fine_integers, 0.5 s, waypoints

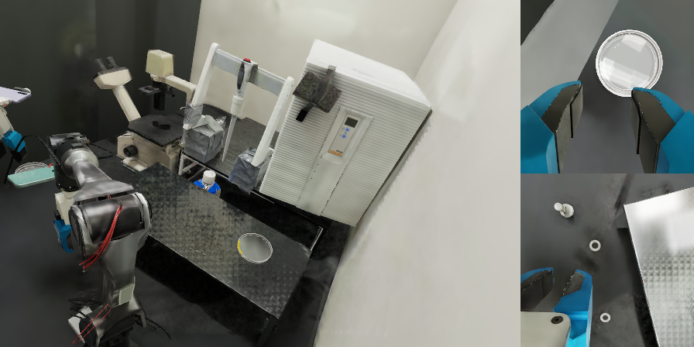R 131 -32 80, 6 9 -99, 93 -36 2, 26. L 250 382 97, 27 13 -95, 39 -92 -1, 44. Camera -242 -525 782, 82 19 -54, 38 -88 27
13071,-3168,7971,-25515,-17540,-1602,2558,25007,38247,9694,-29778,-5961,-4543,4449

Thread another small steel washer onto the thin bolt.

12900,-12221,7019,-25162,-18623,-1311,2656,25010,38258,9704,-29767,-5956,-4561,4389
